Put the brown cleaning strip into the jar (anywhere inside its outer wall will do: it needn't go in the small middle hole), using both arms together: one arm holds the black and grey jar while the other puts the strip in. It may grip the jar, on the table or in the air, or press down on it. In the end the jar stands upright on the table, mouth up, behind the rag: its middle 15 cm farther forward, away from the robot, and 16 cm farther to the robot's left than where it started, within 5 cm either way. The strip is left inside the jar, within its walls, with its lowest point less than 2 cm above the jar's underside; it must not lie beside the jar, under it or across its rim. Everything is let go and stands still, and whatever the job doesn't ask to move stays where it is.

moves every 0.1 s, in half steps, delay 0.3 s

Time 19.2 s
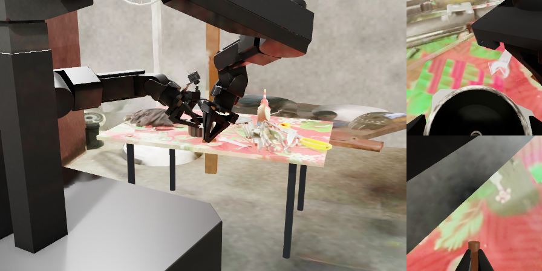C517 R502589534460589478456503590005e544503491 L501583556578557473467500406075e393555545

R504470522489538509500e505498491
R524476530489538501500
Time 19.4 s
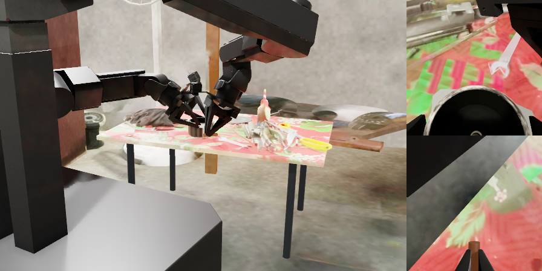C517 R504582533456587479469507595006e546504487 L501583556578557473467500406075e393555545

R516470539489542506500
R513478533489540506500e501462514
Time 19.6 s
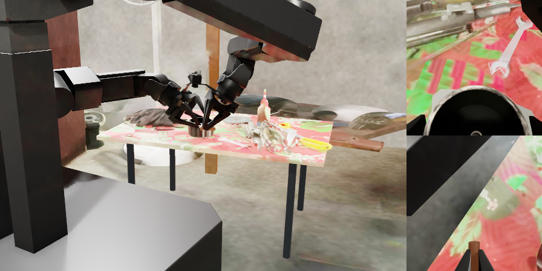C517 R501580533450584480477509597006e547505486 L501583556578557473467500406075e393555545

R520488526486538501500e498440523
R530478527486532495500
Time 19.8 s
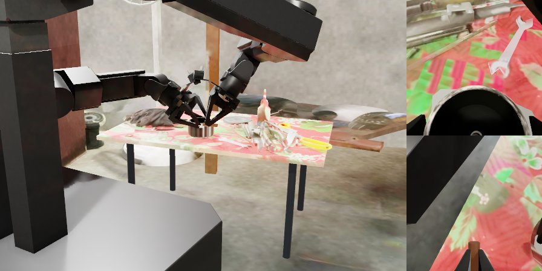C517 R502575537444581485493514599006e547505486 L501583556578557473467500406075e393555545

R528474535489536498500
R522486533487536499500
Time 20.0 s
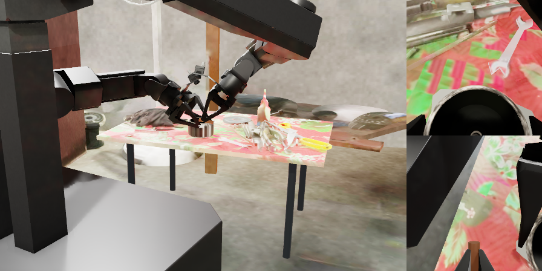C517 R500576538439578487503519598006e547503487 L501583556578557473467500406075e393555545

R516494530487534499500
R512494538487534499500
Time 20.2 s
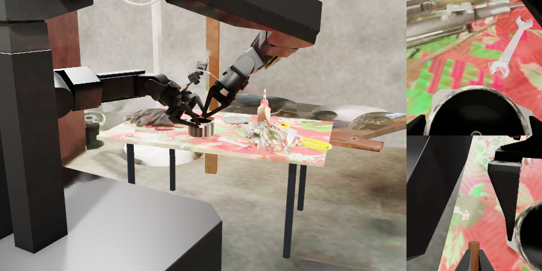C517 R500573541436577490515524596006e546498489 L501583556578557473467500406075e393555545

R509492538490532499500
R504492538493528499500
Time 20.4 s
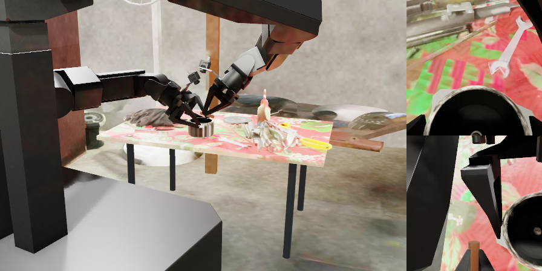C517 R501573544434575495526530592006e546495490 L501583556578557473467500406075e393555545

R500490527494518500500
R500488524494514500500
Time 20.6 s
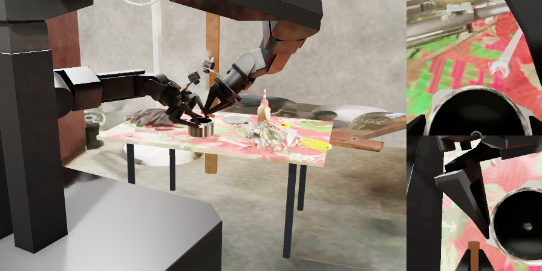C517 R501573547433574499538535586006e545494491 L501583556578557473467500406075e393555545

R499488526497514500500
R500488527499514499500
